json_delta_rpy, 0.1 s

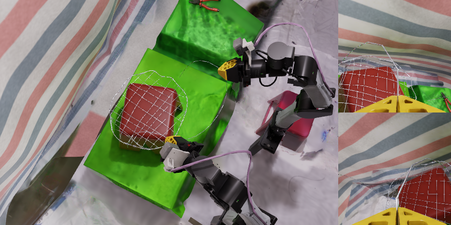R 301 -109 563, 85 45 -26, 27 -80 -53, 1. L 332 161 549, 91 -29 -30, -10 -85 52, 0. Camera 212 365 1583, 15 -26 -95, -86 -50 0

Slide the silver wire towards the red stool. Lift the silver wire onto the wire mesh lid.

{"right": {"grip": 0.00}, "left": {"position": {"x": -0.6, "y": 0.4, "z": 0.6}}}
